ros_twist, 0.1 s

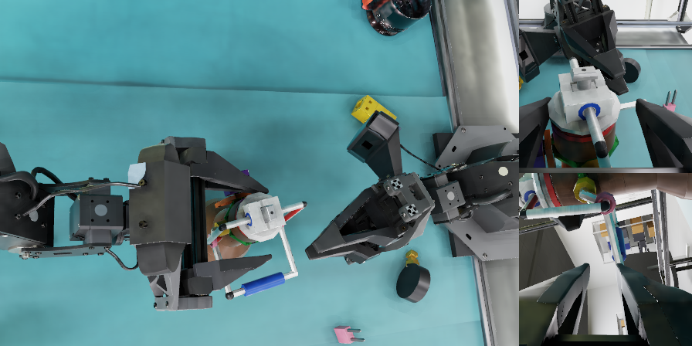R -75 -95 147, -28 96 0, -24 -7 -97, 17. L -52 -16 177, -5 -99 -10, -100 5 0, 58. Camera -114 199 696, 19 -38 -90, -9 -92 37

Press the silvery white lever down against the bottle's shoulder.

right_twist: {linear: {x: 0.000, y: 0.000, z: 0.000}, angular: {x: 0.00, y: 0.00, z: 0.00}}
right_gripper: {position: 0.018}
left_twist: {linear: {x: 0.000, y: 0.000, z: 0.000}, angular: {x: 0.00, y: 0.00, z: 0.00}}
left_gripper: {position: 0.059}
